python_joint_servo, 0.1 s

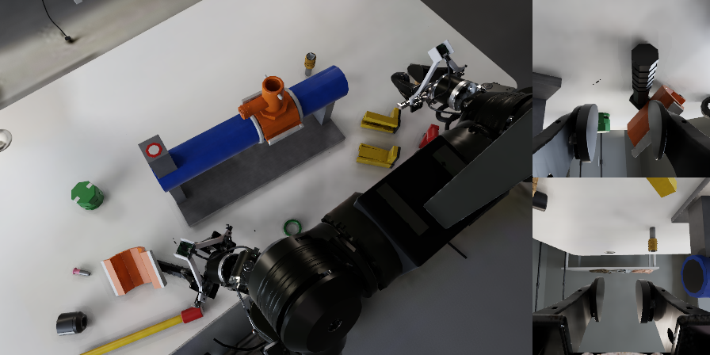R joints -46 56 10 110 59 -13 1, 244 -342 166, 91 -6 -41, 6 100 0, 38. L joints 27 -13 4 115 -6 42 42, 190 259 62, 57 45 -69, -57 82 5, 45. Camera -6 206 852, 30 -21 -93, -58 -82 0
right.servo_j([-0.809, 0.971, 0.166, 1.927, 1.022, -0.227, 0.015])
right.gripper.move(0.038)
left.servo_j([0.476, -0.226, 0.074, 1.999, -0.107, 0.740, 0.739])
left.gripper.move(0.045)

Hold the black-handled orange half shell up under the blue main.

left.servo_j([0.447, -0.154, -0.042, 1.950, -0.069, 0.675, 0.801])
left.gripper.move(0.044)
